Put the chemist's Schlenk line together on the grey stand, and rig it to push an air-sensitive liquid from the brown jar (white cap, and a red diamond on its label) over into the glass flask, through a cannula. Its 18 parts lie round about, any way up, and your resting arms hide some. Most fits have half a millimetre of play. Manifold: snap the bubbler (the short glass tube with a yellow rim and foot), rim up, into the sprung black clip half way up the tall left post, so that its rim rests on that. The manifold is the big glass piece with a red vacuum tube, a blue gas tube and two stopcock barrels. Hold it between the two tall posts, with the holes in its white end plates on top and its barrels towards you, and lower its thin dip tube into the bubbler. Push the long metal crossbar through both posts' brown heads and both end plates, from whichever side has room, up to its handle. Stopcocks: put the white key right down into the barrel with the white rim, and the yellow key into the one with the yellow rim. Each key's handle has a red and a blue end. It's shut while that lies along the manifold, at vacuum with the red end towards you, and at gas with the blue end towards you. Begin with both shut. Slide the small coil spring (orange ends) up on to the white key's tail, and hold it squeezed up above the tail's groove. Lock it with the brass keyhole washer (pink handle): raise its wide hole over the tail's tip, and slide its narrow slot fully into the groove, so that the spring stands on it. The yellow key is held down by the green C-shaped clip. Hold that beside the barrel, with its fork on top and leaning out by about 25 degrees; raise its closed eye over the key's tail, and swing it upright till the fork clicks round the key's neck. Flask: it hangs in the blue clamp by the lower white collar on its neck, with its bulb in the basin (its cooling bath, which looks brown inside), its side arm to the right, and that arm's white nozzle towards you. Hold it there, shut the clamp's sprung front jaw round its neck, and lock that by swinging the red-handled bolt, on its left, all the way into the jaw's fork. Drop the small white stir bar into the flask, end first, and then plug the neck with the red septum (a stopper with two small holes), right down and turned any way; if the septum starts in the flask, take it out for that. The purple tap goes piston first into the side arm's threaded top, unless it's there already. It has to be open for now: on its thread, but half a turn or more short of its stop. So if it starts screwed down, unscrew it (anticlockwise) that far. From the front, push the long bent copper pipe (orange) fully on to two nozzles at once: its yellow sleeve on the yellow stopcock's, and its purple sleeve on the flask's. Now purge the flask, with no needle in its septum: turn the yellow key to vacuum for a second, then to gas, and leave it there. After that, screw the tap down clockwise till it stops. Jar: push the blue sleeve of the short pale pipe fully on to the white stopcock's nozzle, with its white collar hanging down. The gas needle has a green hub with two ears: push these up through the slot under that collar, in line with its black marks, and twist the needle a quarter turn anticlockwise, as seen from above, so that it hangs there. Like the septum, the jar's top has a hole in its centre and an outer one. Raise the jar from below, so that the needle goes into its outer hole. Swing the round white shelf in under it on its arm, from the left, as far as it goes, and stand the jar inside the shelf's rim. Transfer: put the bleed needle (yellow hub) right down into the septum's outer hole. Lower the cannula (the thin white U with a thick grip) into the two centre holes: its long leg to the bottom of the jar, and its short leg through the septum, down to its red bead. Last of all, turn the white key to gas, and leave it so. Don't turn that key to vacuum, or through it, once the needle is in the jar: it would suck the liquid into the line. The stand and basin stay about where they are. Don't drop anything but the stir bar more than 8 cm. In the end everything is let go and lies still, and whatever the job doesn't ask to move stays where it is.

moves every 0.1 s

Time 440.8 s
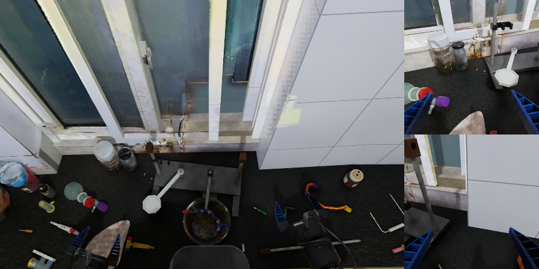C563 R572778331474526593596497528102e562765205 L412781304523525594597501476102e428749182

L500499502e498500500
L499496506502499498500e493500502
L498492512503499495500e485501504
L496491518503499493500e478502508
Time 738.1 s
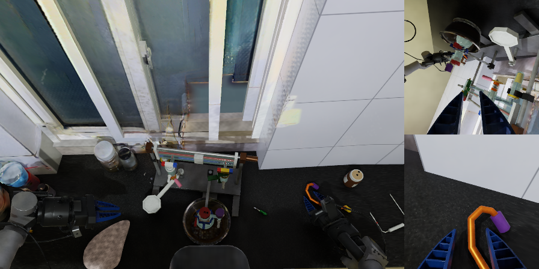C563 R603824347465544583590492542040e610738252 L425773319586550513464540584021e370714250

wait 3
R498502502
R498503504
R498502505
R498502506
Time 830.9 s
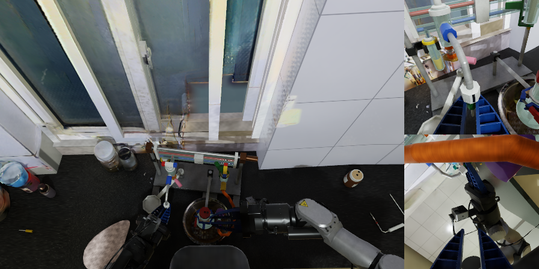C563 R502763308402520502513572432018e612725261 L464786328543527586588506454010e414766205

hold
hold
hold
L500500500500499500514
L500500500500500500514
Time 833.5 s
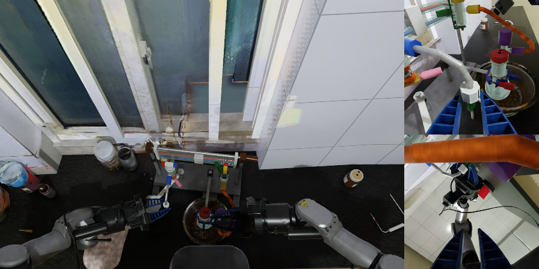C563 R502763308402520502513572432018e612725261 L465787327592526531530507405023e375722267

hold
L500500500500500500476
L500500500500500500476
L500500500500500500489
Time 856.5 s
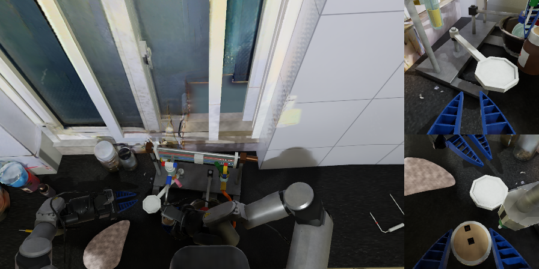C563 R462803319434571526538501593048e565717308 L431808340587537531534500406021e383736273

R505501516
R503500510
R504500508
R505500507
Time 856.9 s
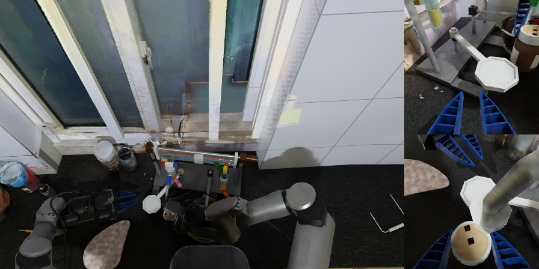C563 R463803323434570526538501592048e566716308 L431808340587537531534500406021e383736273

R505500508
R503500506
R503500505
R504500505e505504498
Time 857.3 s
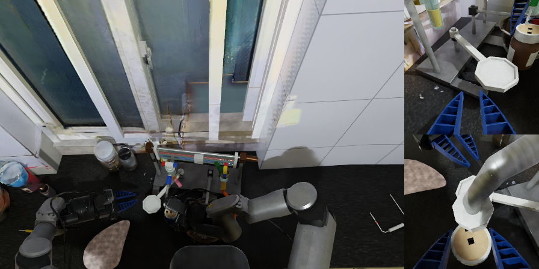C563 R464803325434571526538501593048e567716307 L431808340587537531534500406021e383736273

R505500506e506504497
R504500506
R503500504
R502500502
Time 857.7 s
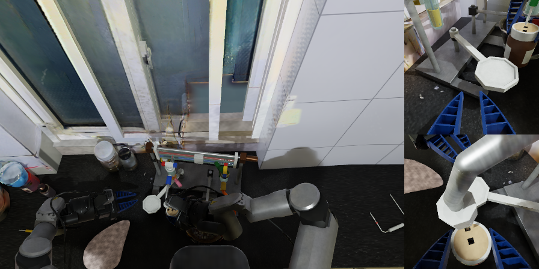C563 R465803326434570526538501592048e568716307 L431808340587537531534500406021e383736273

hold
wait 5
R500498500
R500496500
R500494500501500499490
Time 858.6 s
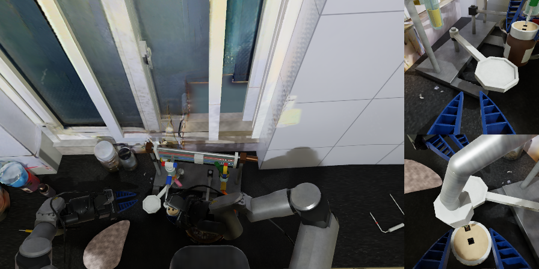C563 R466803327435571527539501592048e569716307 L431808340587537531534500406021e383736273

R499493500
R499493500
R499494500
R499493500
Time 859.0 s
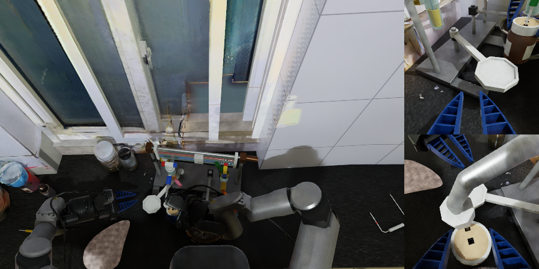C563 R466801327435571527539500592048e568714307 L431808340587537531534500406021e383736273

R499493500
R499493501e504500499
R499495500e503502499
R499498499
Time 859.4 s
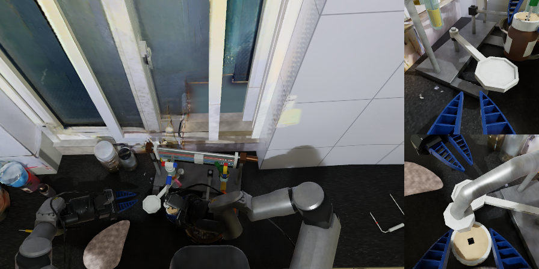C563 R466799327435571527539500592048e569713307 L431808340587537531534500406021e383736273

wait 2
R499497500
R499495500
R499493500
R500494500
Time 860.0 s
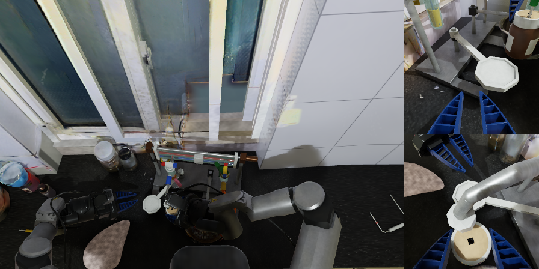C563 R466797326435571527539500592048e569712307 L431808340587537531534500406021e383736273

R499494500
R499494500
R499493501
R500494501
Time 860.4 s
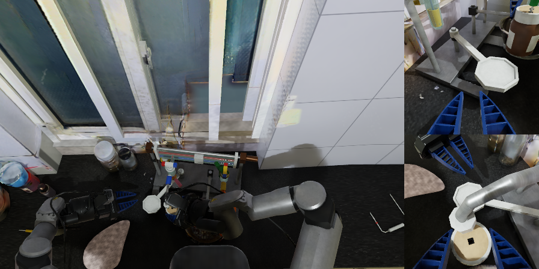C563 R466796327435571527539500592048e569711307 L431808340587537531534500406021e383736273

R499494500
R498494499
R498493499
R499494500
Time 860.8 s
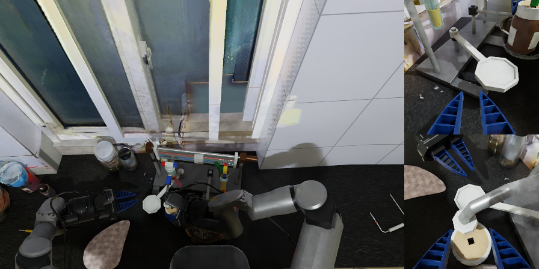C563 R466794326435571527539500592048e570709307 L431808340587537531534500406021e383736273

R499494500
R499494499
R498493499
R498494500
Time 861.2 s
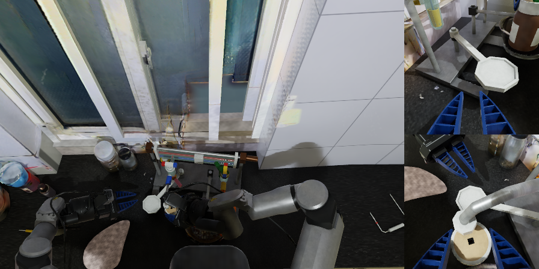C563 R466792326435571527539500592048e570708307 L431808340587537531534500406021e383736273

R499496500
R499497501
R499497501
R499498501
R499498501
R499498501
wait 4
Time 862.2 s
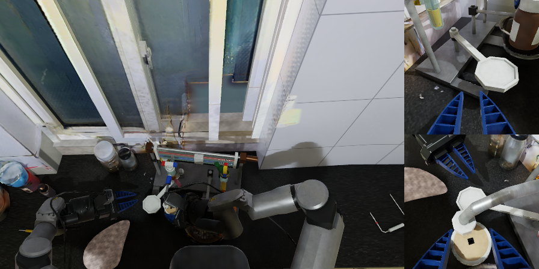C563 R465791326435571527539500592048e569707307 L431808340587537531534500406021e383736273

L500500500500500500479
L500500500500500500479
L500500500500500500491
hold
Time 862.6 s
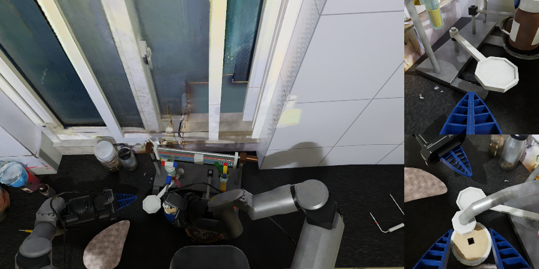C563 R465791326435571527539500592048e569707307 L431808340587537531534500406000e383736273

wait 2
L505502500
L511504500
L515505500
L509503500
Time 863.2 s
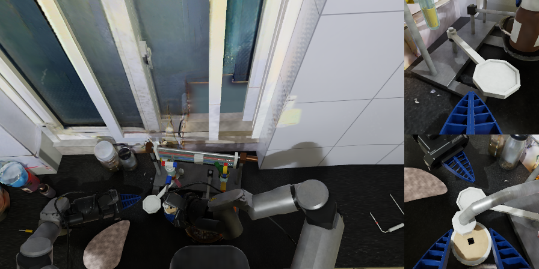C563 R465791326435571527539500592048e569707307 L435809340587537531534500406000e383736273

L508503499
L511504498
L514504497
L509502498
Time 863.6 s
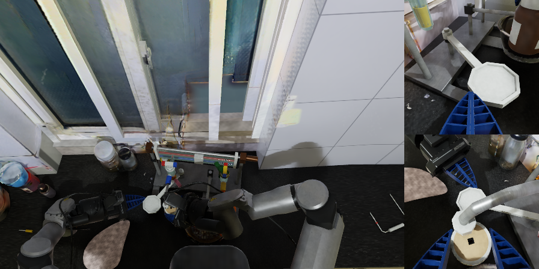C563 R465791326435571527539500592048e569707307 L438811340587538531534500406000e383737273

L508500495
L510500490
L510500488
L508500490
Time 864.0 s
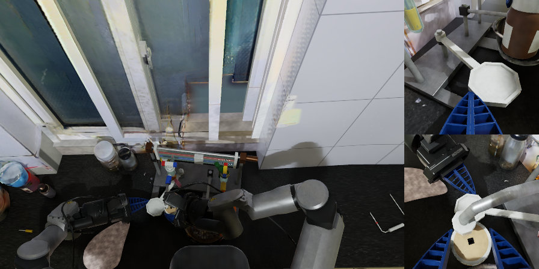C563 R465791326435571527539500592048e569707307 L442811337587537531534500406000e382736272

L509499490
L509499490
L509499490
L509500491
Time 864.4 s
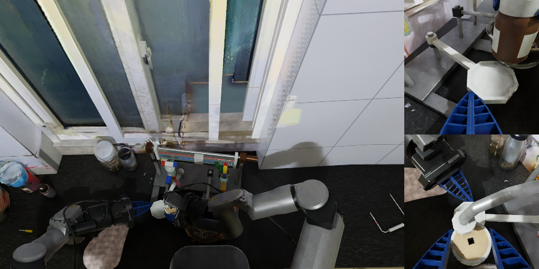C563 R465791326435571527539500592048e569707307 L446811333587537531534500406000e380734269

L506500494
L505499494
L506499495
L507499494
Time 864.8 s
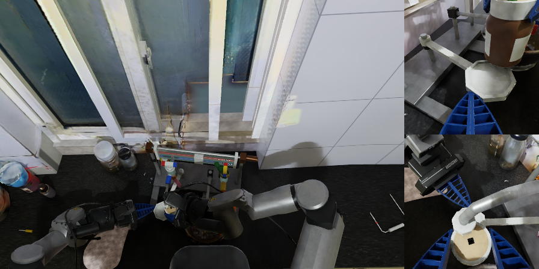C563 R465791326435571527539500592048e569707307 L448811331587537531534500406000e379734268

L506499495
L505499496
L505499496
L505499496
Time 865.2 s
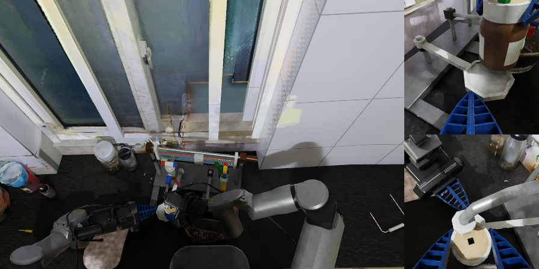C563 R465791326435571527539500592048e569707307 L451811330587537531534500406000e379734268

L504499497
L503499497
L503500498
L503500498
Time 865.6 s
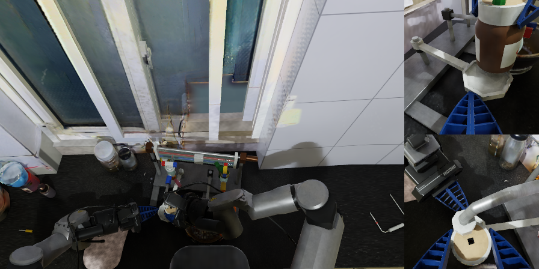C563 R465791326435571527539500592048e569707307 L452811329587537531534500406000e379734267

L504499498
L505499497
L504499497
L503499498
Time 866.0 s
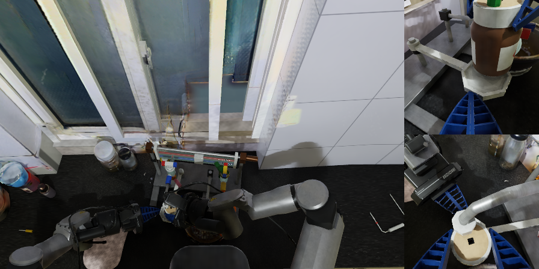C563 R465791326435571527539500592048e569707307 L454811328587537531534500406000e379734267

L503499498
L504499498
L504499498
L503499498
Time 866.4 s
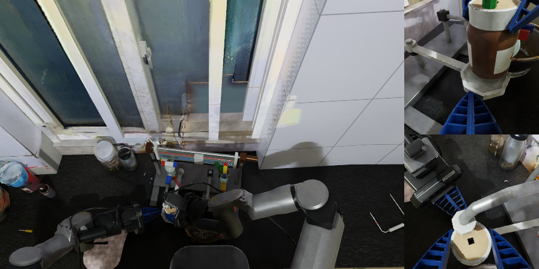C563 R465791326435571527539500592048e569707307 L455811327587537531534500406000e379734267

L502499499
hold
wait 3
L502499499
L503500499
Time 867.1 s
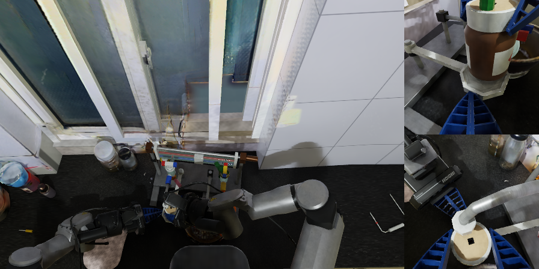C563 R465791326435571527539500592048e569707307 L456811327587537531534500406000e379734267

L504500498
L504500498
L504500498
L503500499
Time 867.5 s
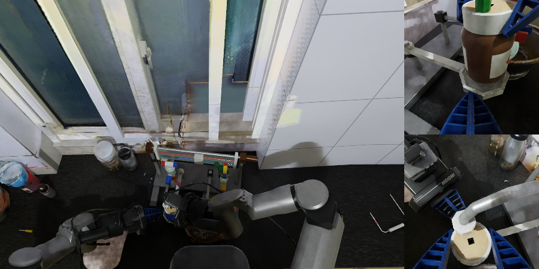C563 R465791326435571527539500592048e569707307 L457811327587537531534500406000e378734266

L503500499
L504500499
L505500498
L506500498
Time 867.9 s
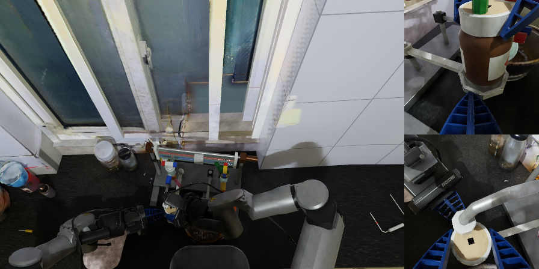C563 R465791326435571527539500592048e569707307 L458811326587538531534500406000e378734266

L506500498
L505499498
L500500500500500500500
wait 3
R500501500
R500503500500500501490
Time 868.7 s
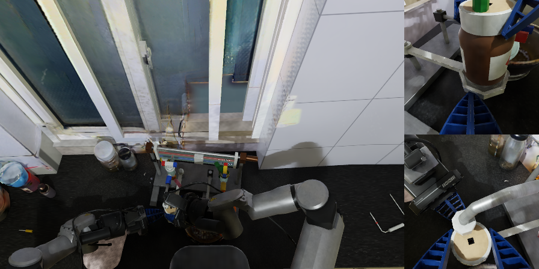C563 R465791326435571527538500592048e570708307 L458812327587538532534501406000e378734266

R500505500
R501506500500500501490
R501507499
R501508498
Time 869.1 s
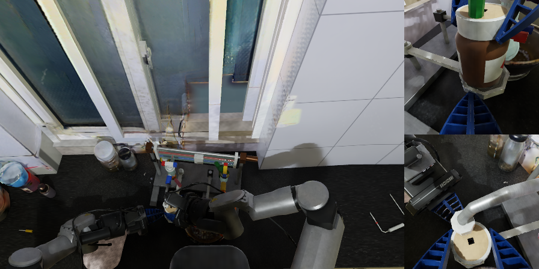C563 R465792327434569528538499592048e570710307 L458812327587538532534501406000e378734266

R501506497
R500504496
R500503496
R500503496
R500503496
R500503496
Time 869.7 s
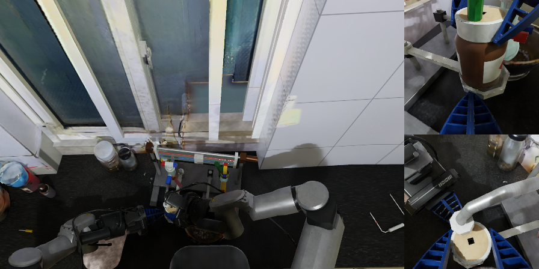C563 R465793327434569528539500592048e570710307 L458812327587538532534501406000e378734266

R500503496
R500503497
R500503497
R500502496
R501502495
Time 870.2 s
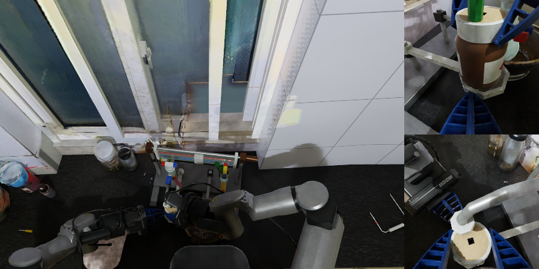C563 R465793327434569528538500592048e570710307 L458812327587538532534501406000e378734266

R501502494498500499490
R501501495
R500499497
hold
